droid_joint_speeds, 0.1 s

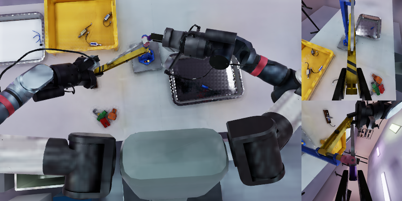R joints -50 -60 41 -117 -85 19 142, 385 14 323, 35 90 -28, -10 33 94, 18. L joints -27 103 -42 -117 -33 -26 0, 306 239 216, 25 -66 -71, -93 -36 0, 20. Camera 64 52 1138, 11 -1 -99, -8 -100 0

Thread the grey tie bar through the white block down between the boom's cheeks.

[-0.06, -0.02, -0.01, -0.03, 0.18, 0.10, 0.17, 1.00, 0.00, 0.01, 0.00, -0.01, 0.01, 0.01, 0.00, 1.00]
